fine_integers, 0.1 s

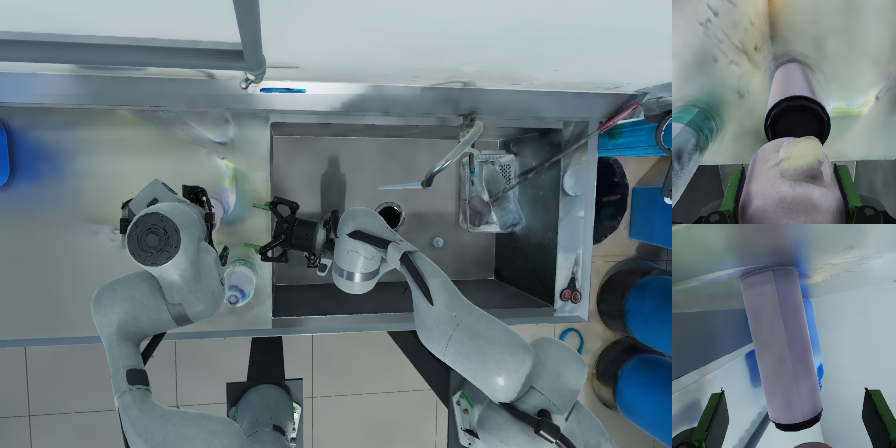R 500 334 446, 16 94 -31, -96 22 17, 88. L 522 424 564, -1 -2 -100, 100 0 -1, 61. Camera 598 285 1506, -9 -14 -99, 0 -99 14
50027,33441,44633,-11682,16665,10540,8760,52181,42392,56447,22142,22173,-369,6052

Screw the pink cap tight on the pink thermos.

51260,34560,44016,-12898,16053,9408,8759,52914,43210,56721,22175,22224,35,2059
